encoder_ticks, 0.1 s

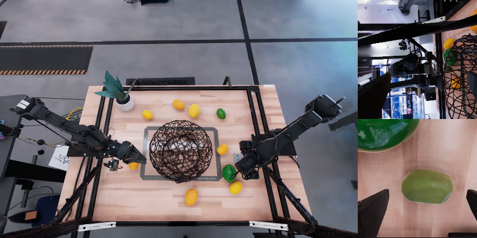R joints 35 76 36 -51 0 35, -102 -318 52, 1 -1 -100, 100 0 1, 79. L joints -24 50 24 16 -3 88, -127 153 247, -35 -92 -18, 4 18 -98, 79. Camera -253 14 919, 41 0 -91, 0 -100 0
2447,2910,2454,1471,2049,2447,79,1773,2617,2316,2234,2011,3045,79

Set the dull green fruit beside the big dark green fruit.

2446,2868,2546,1331,2049,2447,80,1773,2617,2316,2234,2011,3045,80
